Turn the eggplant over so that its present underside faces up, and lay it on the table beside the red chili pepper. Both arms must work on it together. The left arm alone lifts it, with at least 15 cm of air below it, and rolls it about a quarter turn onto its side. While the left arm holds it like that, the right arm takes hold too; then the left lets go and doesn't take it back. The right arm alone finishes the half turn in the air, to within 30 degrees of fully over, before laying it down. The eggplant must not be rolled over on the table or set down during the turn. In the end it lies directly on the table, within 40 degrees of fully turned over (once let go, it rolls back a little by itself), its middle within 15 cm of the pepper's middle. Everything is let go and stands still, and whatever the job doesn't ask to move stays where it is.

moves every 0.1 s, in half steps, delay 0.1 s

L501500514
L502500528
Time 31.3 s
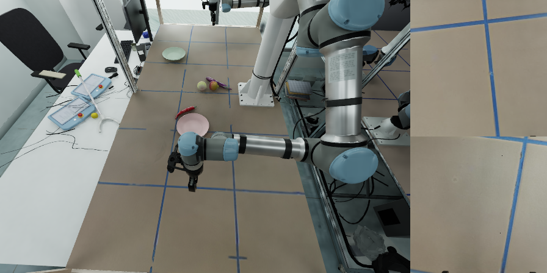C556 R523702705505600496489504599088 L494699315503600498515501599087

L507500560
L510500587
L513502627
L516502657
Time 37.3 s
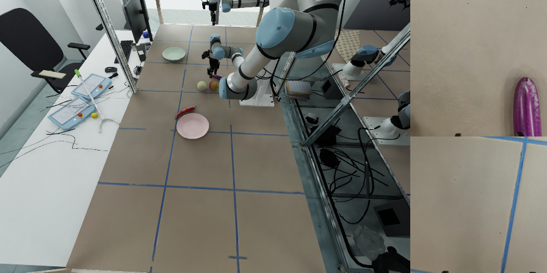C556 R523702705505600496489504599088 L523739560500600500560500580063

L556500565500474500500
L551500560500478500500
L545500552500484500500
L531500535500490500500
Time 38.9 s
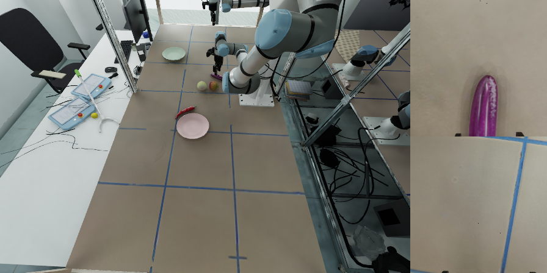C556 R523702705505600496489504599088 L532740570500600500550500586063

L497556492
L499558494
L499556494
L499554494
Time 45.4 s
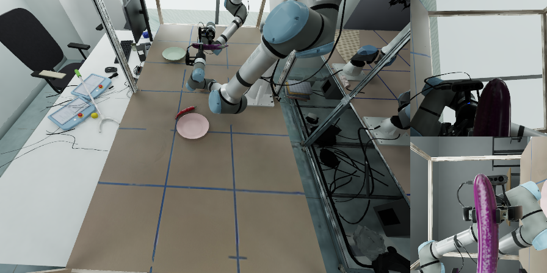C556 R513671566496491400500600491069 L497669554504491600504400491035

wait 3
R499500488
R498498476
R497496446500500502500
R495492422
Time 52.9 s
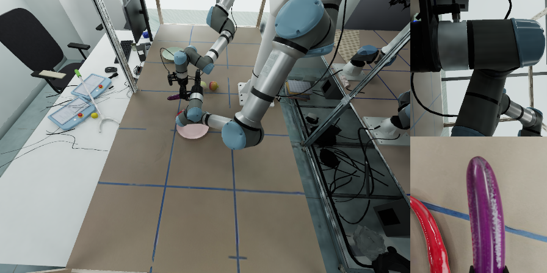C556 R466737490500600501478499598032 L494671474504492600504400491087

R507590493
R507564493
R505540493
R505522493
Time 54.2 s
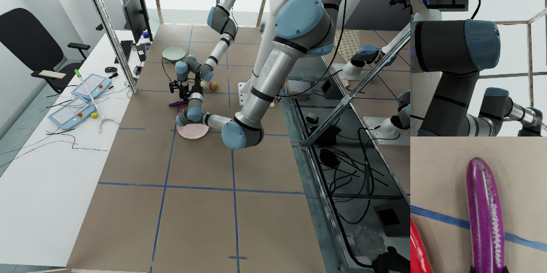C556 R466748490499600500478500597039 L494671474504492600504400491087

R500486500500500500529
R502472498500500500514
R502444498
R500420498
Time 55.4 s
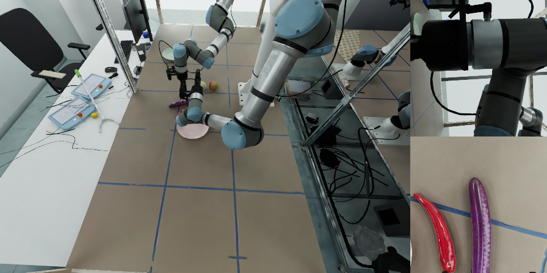C556 R466718490500600500478499597087 L494671474504492600504400491087

R500478500
R500490500
R500494498
hold
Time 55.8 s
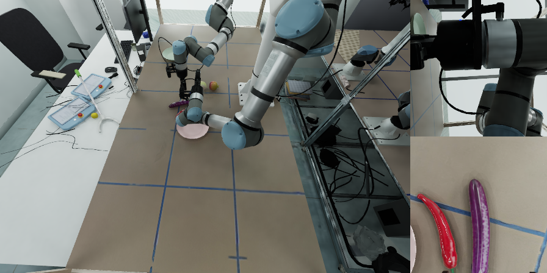C556 R466716490500600500478499597087 L494671474504492600504400491087

hold
hold
hold
hold
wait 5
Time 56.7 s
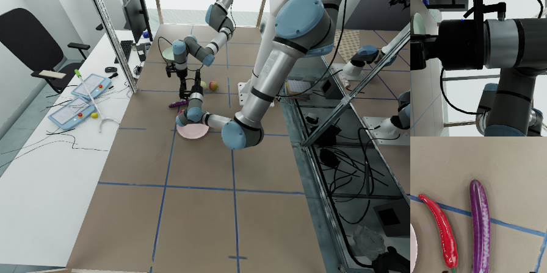C556 R466716489500600500478499597087 L494671474504492600504400491087

hold
hold
hold
hold
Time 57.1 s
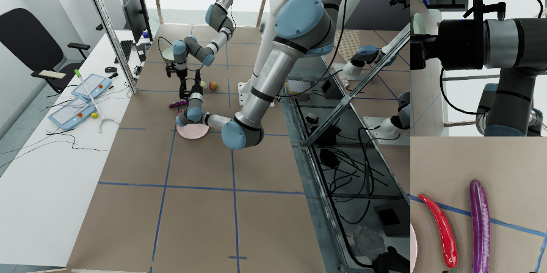C556 R466716489500600500478499597087 L494671474504492600504400491087

done
